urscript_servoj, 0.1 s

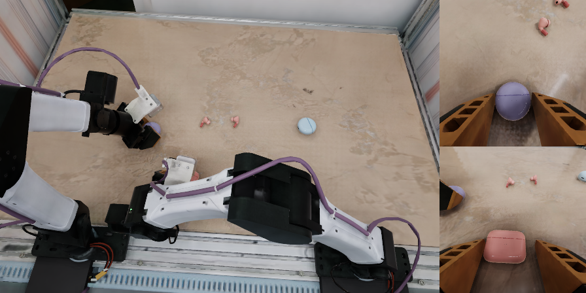R joints 86 139 98 -62 54 102, 164 93 18, 80 -18 -58, -20 -98 3, 76. L joints -5 90 32 -4 26 35, 299 208 18, 39 -46 -80, -75 -66 2, 49. Camera -125 8 716, 48 1 -87, 6 -100 2
servoj([1.5019, 2.4249, 1.7156, -1.0742, 0.9380, 1.7888]) # right
rq_move(45) # right
servoj([-0.0800, 1.5661, 0.5566, -0.0748, 0.4518, 0.6192]) # left
rq_move(120) # left

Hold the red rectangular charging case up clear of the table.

servoj([1.5053, 2.4414, 1.7333, -1.0575, 0.9378, 1.7951]) # right
rq_move(43) # right
rq_move(131) # left
